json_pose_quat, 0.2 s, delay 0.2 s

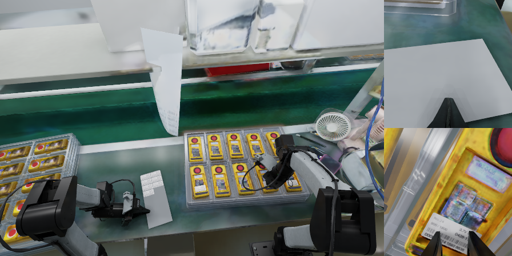R 233 -337 71, 10 6 -99, 51 -86 0, 24. L 191 176 14, 2 -90 -44, -100 -4 3, 0. Camera -104 -10 847, 65 -4 -76, -9 -100 -3
{"right": {"position": [0.233, -0.337, 0.071], "rotation": [0.015, -0.962, -0.266, -0.057], "gripper": 0.024}, "left": {"position": [0.191, 0.176, 0.014], "rotation": [0.374, 0.618, -0.584, 0.372], "gripper": 0.000}}

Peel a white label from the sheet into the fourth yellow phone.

{"right": {"position": [0.234, -0.328, 0.106], "rotation": [0.029, -0.960, -0.272, -0.065], "gripper": 0.023}, "left": {"position": [0.191, 0.183, -0.002], "rotation": [0.343, 0.630, -0.606, 0.344]}}
